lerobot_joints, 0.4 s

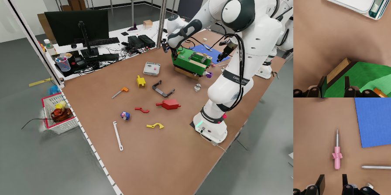R joints 52 0 -2 -150 -25 152 89, 299 -193 98, 22 -7 -97, -27 -96 1, 32. L joints -14 7 -5 -126 -29 136 -54, 522 294 184, 1 -36 -93, 84 -50 20, 32. Camera -50 1170 752, 47 -48 -74, -66 -75 7
{"right_j1.pos": 52.4, "right_j2.pos": -0.2, "right_j3.pos": -1.9, "right_j4.pos": -150.3, "right_j5.pos": -25.2, "right_j6.pos": 152.1, "right_j7.pos": 88.5, "right_grip.pos": 36, "left_j1.pos": -13.8, "left_j2.pos": 6.9, "left_j3.pos": -4.9, "left_j4.pos": -126.3, "left_j5.pos": -29.3, "left_j6.pos": 135.9, "left_j7.pos": -54.2, "left_grip.pos": 36}

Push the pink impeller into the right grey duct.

{"right_j1.pos": 51.4, "right_j2.pos": 0.2, "right_j3.pos": -1.3, "right_j4.pos": -150.7, "right_j5.pos": -26.3, "right_j6.pos": 153.5, "right_j7.pos": 89.4, "right_grip.pos": 36, "left_j1.pos": -9.4, "left_j2.pos": 3.6, "left_j3.pos": -2.2, "left_j4.pos": -131.1, "left_j5.pos": -37.7, "left_j6.pos": 134.3, "left_j7.pos": -48.9, "left_grip.pos": 36}
